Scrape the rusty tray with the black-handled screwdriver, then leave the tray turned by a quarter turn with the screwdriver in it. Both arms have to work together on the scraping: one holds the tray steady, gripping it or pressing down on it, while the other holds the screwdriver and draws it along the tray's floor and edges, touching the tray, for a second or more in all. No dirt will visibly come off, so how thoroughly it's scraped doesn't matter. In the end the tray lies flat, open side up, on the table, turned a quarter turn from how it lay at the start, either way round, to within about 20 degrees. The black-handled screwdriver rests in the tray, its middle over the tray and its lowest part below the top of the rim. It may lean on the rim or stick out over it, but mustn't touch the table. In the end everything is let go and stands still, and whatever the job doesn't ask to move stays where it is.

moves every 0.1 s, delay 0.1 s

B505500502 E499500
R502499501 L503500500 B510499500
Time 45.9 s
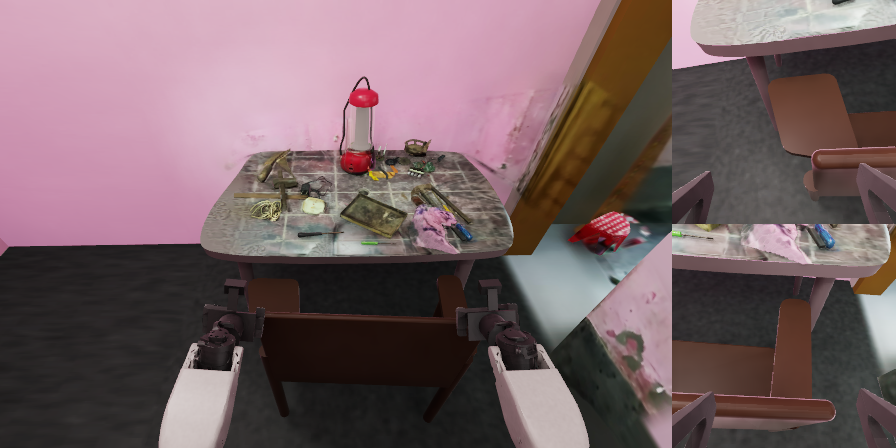C544 R590683361510560579599486499089e578654210 L440684362492560579599515498089e447654211 E500544

R502499501 L503500500 B515499500
L503500500 B518499500
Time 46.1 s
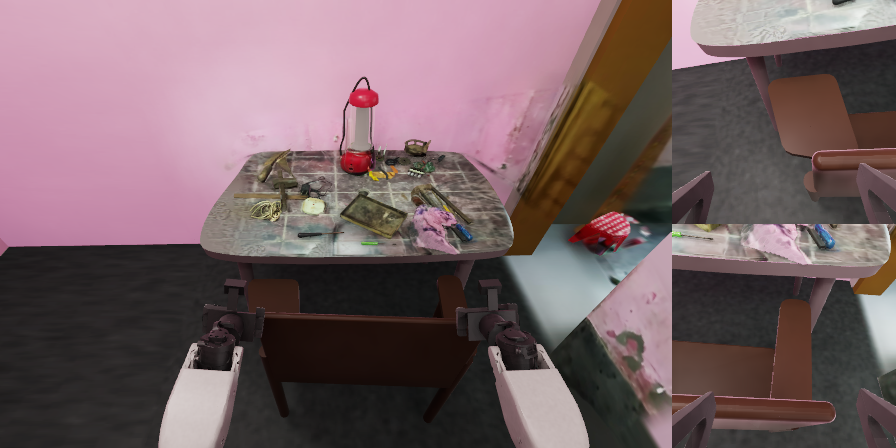C544 R590683362510560579599486499089e578654211 L440684363492560579599515498089e447654211 E500544

L503499500 B520498499
L503500500 B520498499
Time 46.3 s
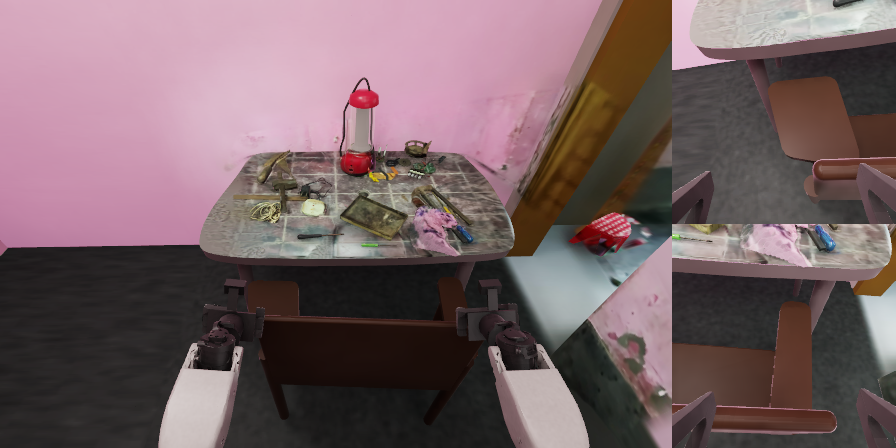C544 R589685364508560579599486500089e581656213 L439686363491560579599515500089e450656211 E500544

B520497500
B520497500
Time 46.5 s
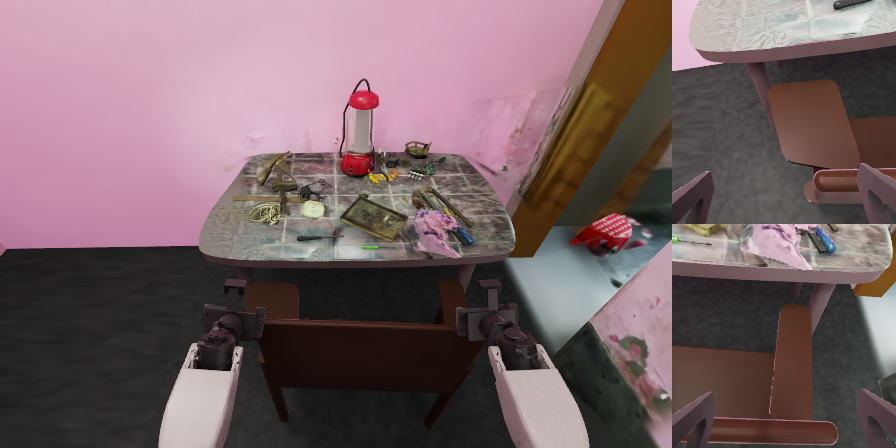C544 R592682366509560579599486499089e581653214 L442682366492560579599515498089e450652214 E500544

B520497499
B520498499
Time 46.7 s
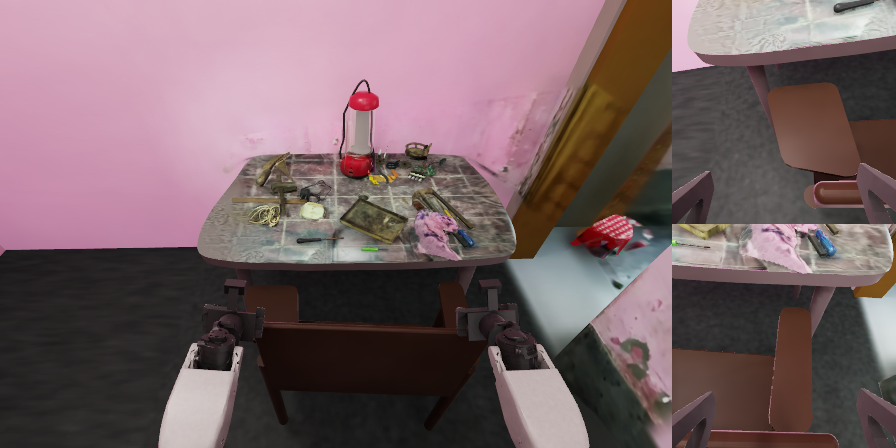C544 R590683363509560579599486499089e580654212 L440683363492560579599515499089e449654212 E500544

B520498500
B520498500
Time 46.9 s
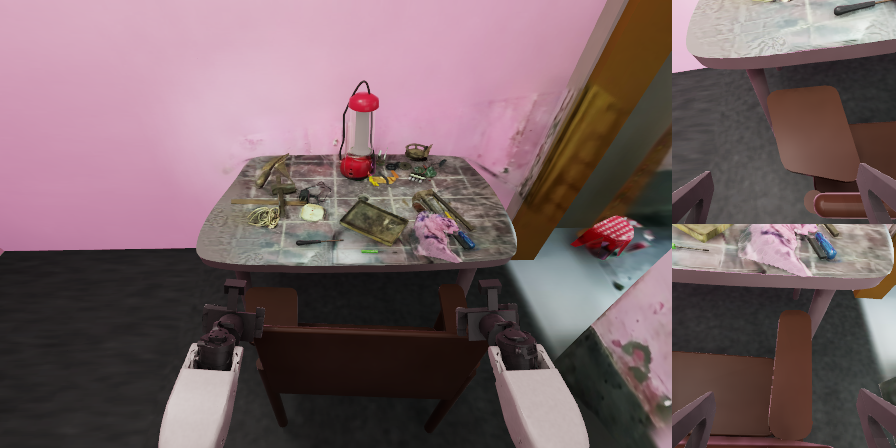C544 R591683363509560579599486500089e582654212 L441684363491560579599515499089e451654211 E500544

B520497500
B520497499
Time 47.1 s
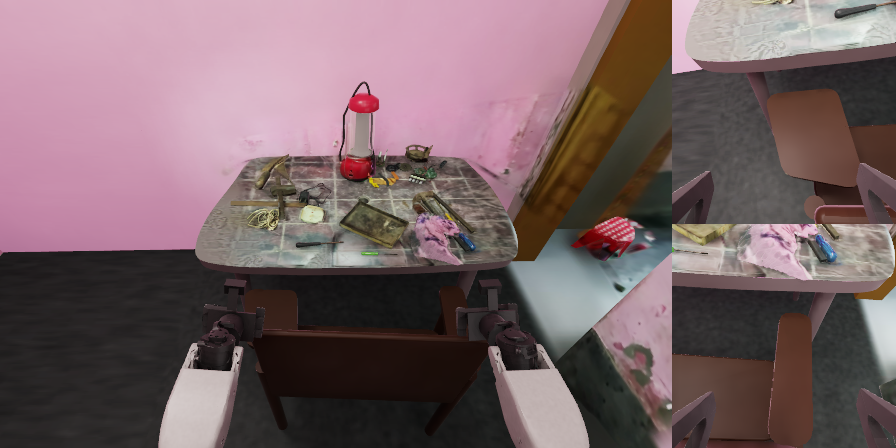C544 R592687362510560579599486498089e580657211 L442687364493560579599515498089e449657212 E500544

B520497499
B520497499
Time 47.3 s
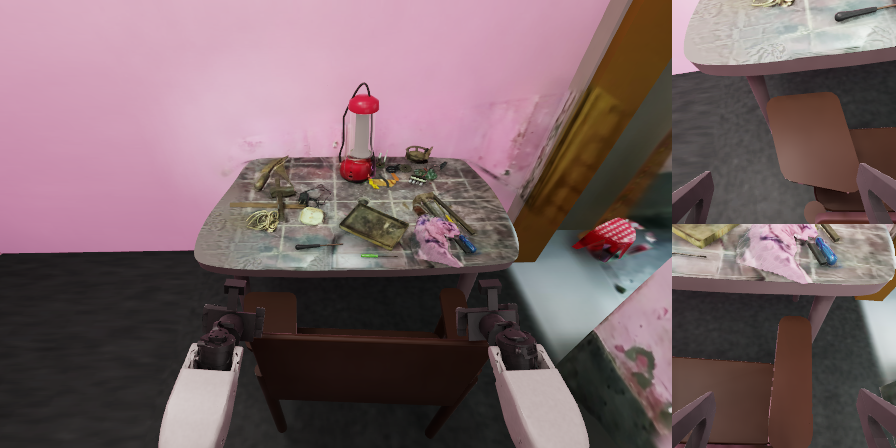C544 R590683365509560579599486500089e581654214 L441684365491560579599515499089e450654213 E500544

B520497500
B520497500
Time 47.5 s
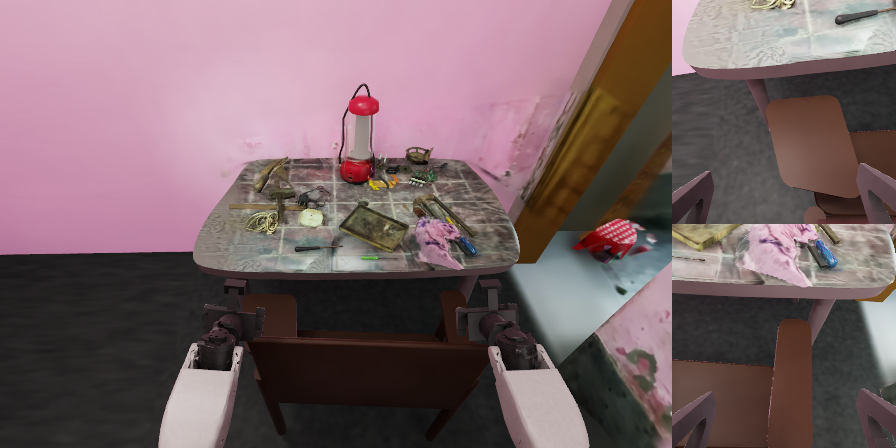C544 R591685365509560579599486500089e581656214 L441686365492560579599515499089e450656213 E500544

B520498500
B520498500
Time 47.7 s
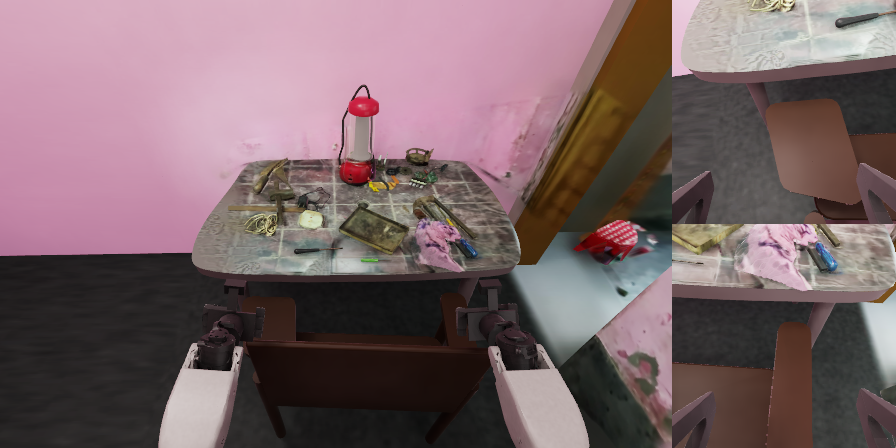C544 R591682364508560579599486500089e582653213 L441682363491560579599515500089e451653211 E500544

B520498499
B520497499
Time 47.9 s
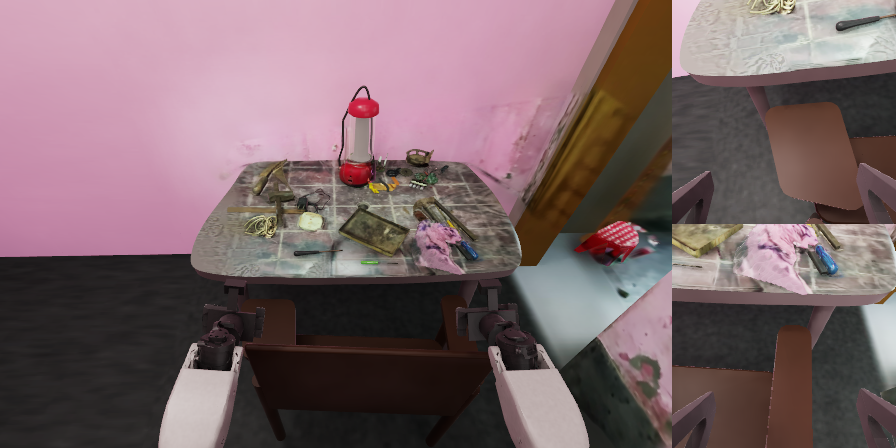C544 R591682365508560579599486500089e582653214 L441682364491560579599515499089e451653212 E500544

B520497500
B520497500
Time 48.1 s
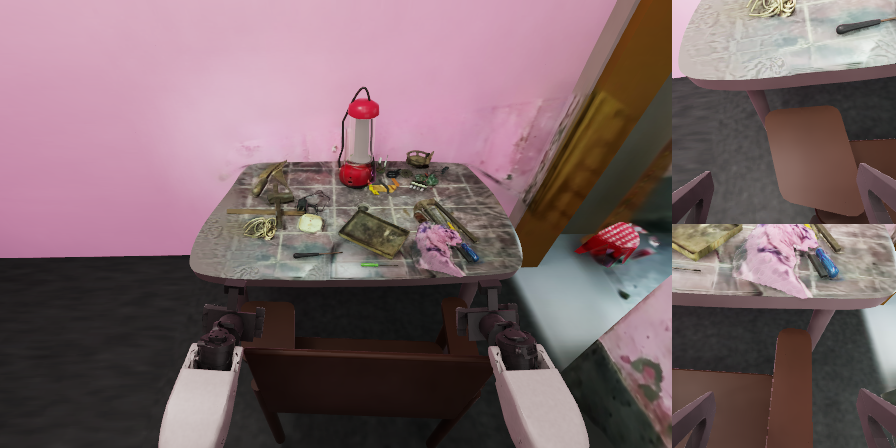C544 R592685364510560579599486498089e580656213 L442685366493560579599515498089e450656214 E500544

B520497499
B520497499
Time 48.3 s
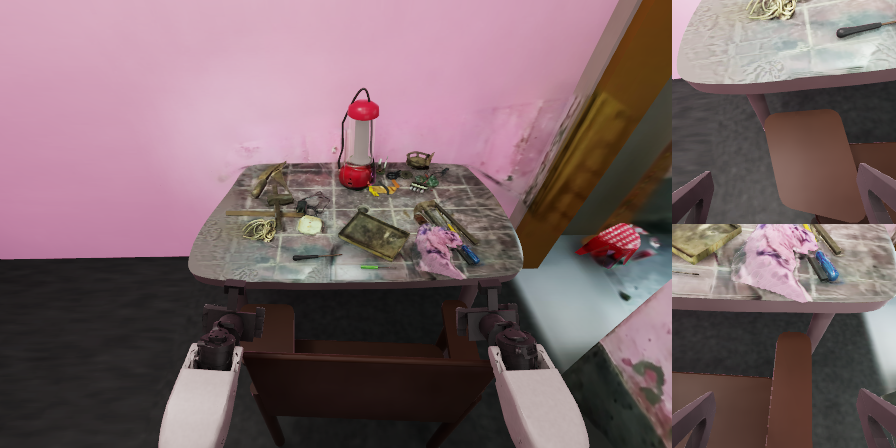C544 R590683367509560579599486500089e580654216 L440684366491560579599515499089e449654215 E500544

B520497500
B520498500
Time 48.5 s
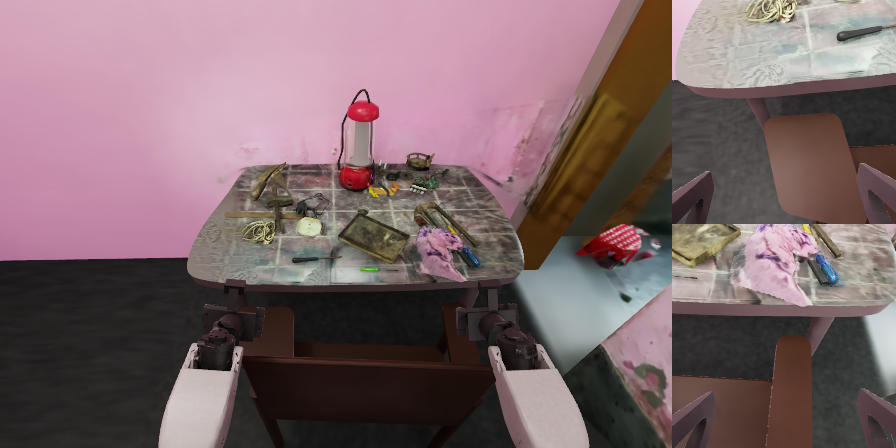C544 R592684363509560579599486500089e582655212 L442685363491560579599515499089e452655211 E500544

B520498499
B520498499
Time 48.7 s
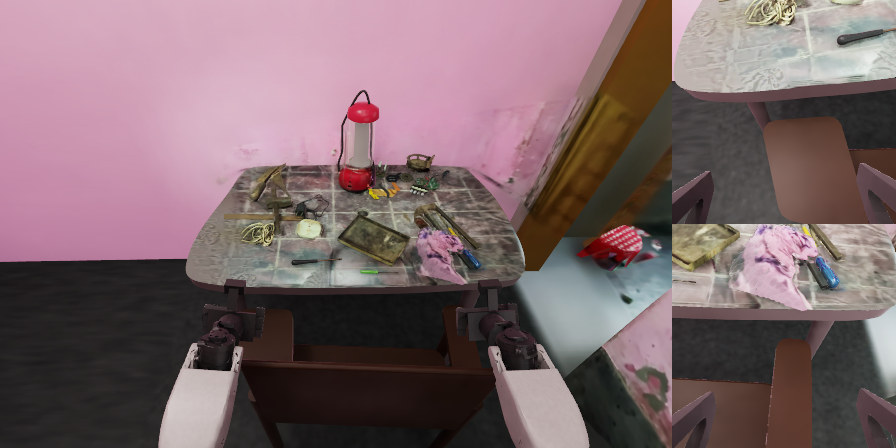C545 R589686362508560579599486501089e581657210 L439687360490560579599515500089e450657208 E500544

B520497499
B520497500
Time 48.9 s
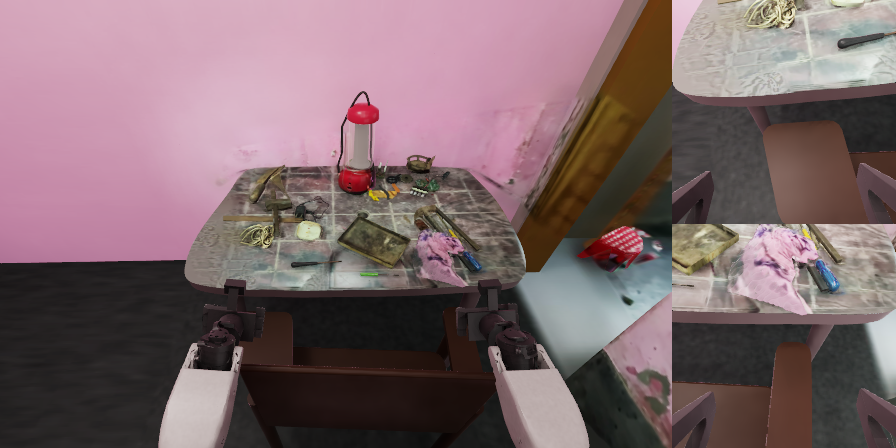C544 R588684361509560579599486499089e577654210 L438684362492560579599515498089e446654210 E500544

B520497500
B520497499
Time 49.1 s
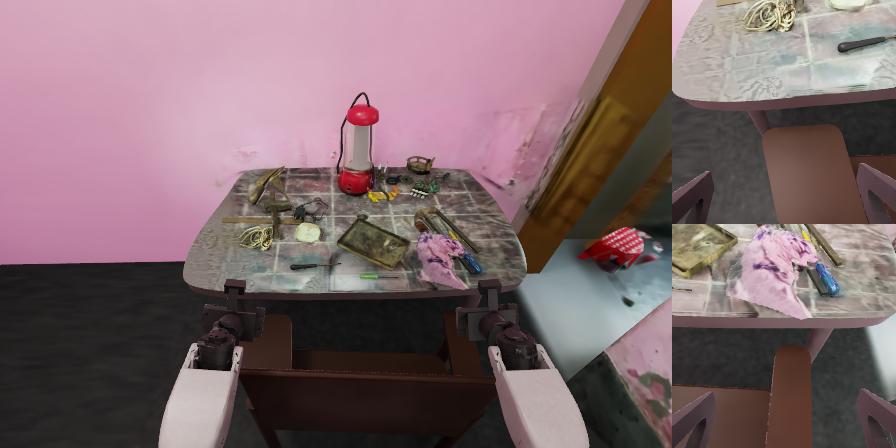C544 R598684363508560579599486500089e589654211 L448684361491560579599515500089e459654209 E500544

B520498499
B520498500
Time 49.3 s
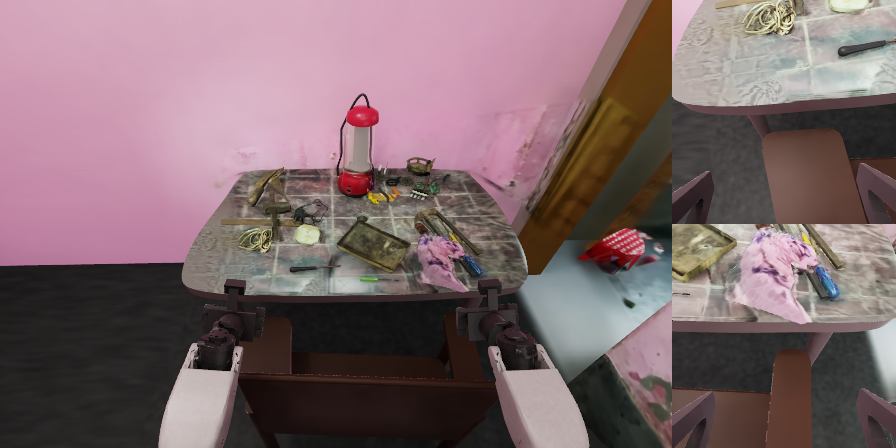C544 R591682362509560579599486499089e581653211 L442683363492560579599515499089e450653211 E500544

B520498499
B520497499
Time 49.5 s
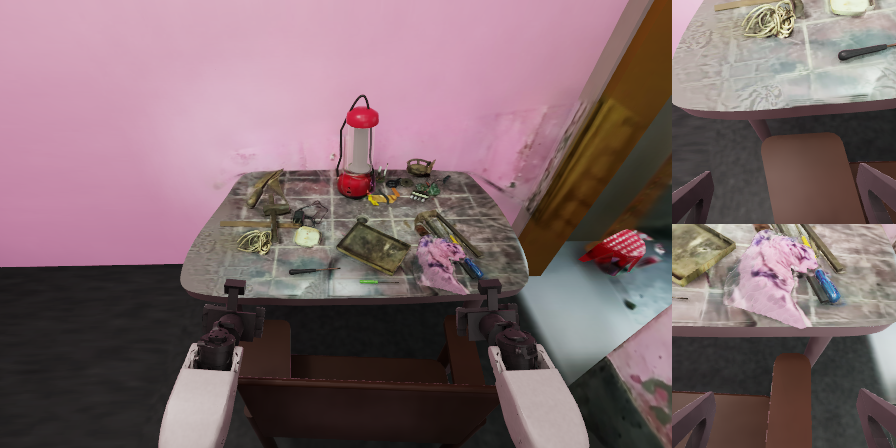C544 R589684365509560579599486499089e579654214 L439684365492560579599515499089e448654213 E500544

B520497499
B520497499
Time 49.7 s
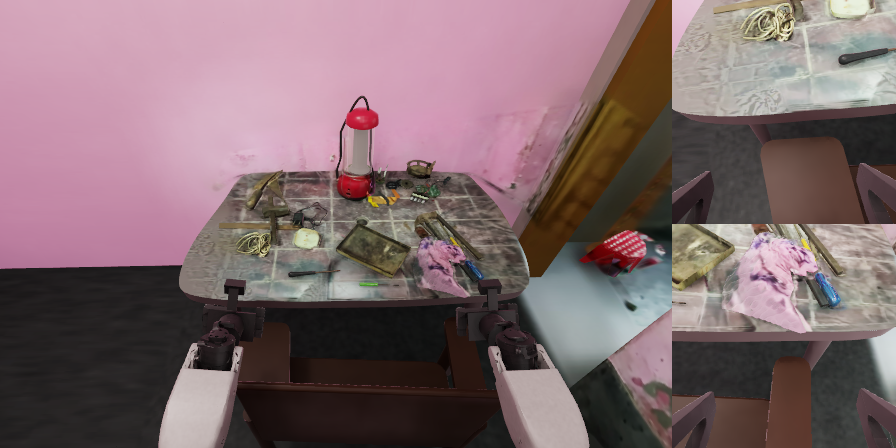C544 R593685364509560579599486500089e584656213 L443685364491560579599515499089e453655212 E500544

B520497499
B520497500
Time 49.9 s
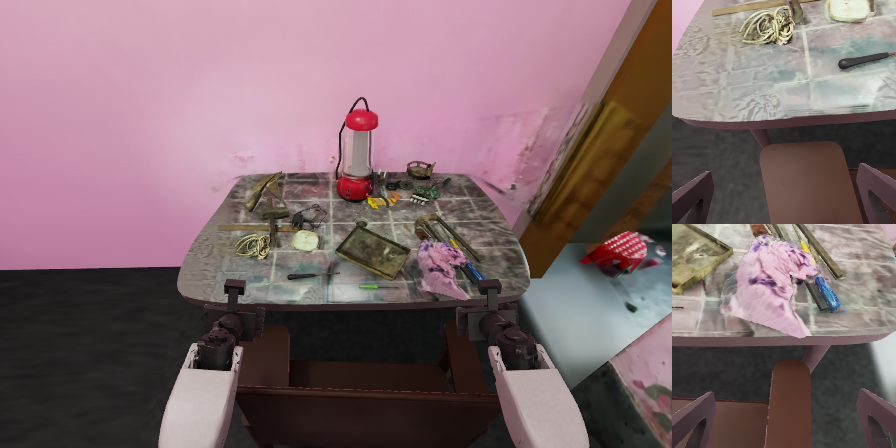C544 R588683364509560579599486500089e578654212 L438683363491560579599515499089e448653211 E500544

B520497500
B520497499
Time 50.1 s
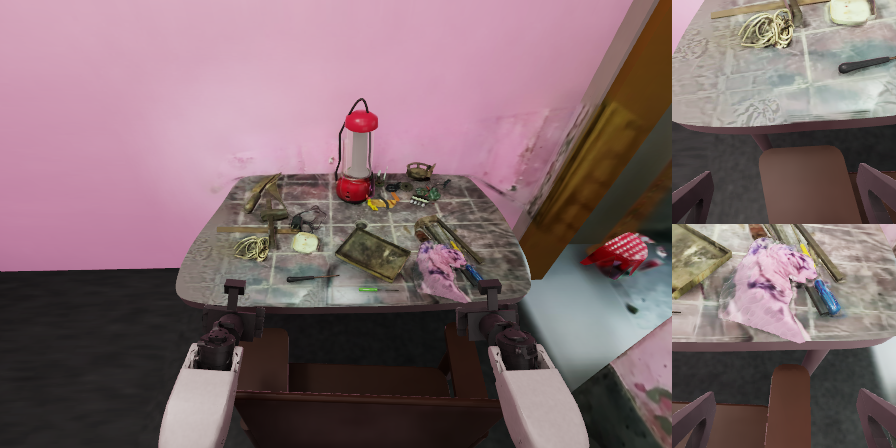C545 R595687357509560579599486499089e584657206 L445687357492560579599515499089e454657206 E500544

B520498499
B520498499
